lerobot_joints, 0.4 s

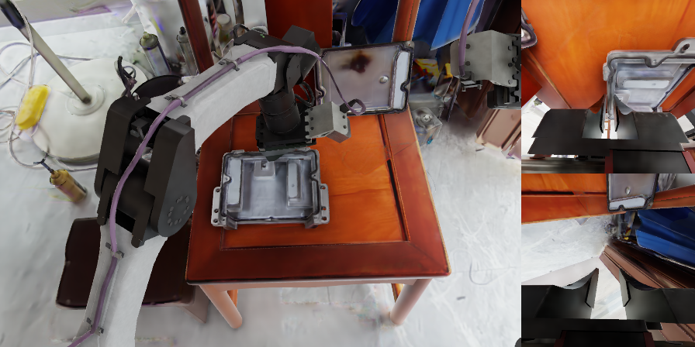R joints -8 89 81 -54 -21 -95, 385 -309 199, 48 28 -83, 87 -4 49, 41. L joints -32 139 119 -67 7 60, 402 45 27, -1 -12 -99, -100 3 1, 14. Camera -21 -5 691, 49 10 -86, 0 -99 -11
{"right_j1.pos": -8.3, "right_j2.pos": 89.3, "right_j3.pos": 81.3, "right_j4.pos": -54.2, "right_j5.pos": -20.5, "right_j6.pos": -94.9, "right_grip.pos": 47, "left_j1.pos": -32.1, "left_j2.pos": 138.8, "left_j3.pos": 118.8, "left_j4.pos": -66.8, "left_j5.pos": 6.5, "left_j6.pos": 59.5, "left_grip.pos": 16}

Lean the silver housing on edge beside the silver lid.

{"right_j1.pos": -8.3, "right_j2.pos": 89.3, "right_j3.pos": 81.3, "right_j4.pos": -54.2, "right_j5.pos": -20.5, "right_j6.pos": -94.9, "right_grip.pos": 48, "left_j1.pos": -32.2, "left_j2.pos": 121.0, "left_j3.pos": 104.3, "left_j4.pos": -51.6, "left_j5.pos": -1.4, "left_j6.pos": 65.4, "left_grip.pos": 0}
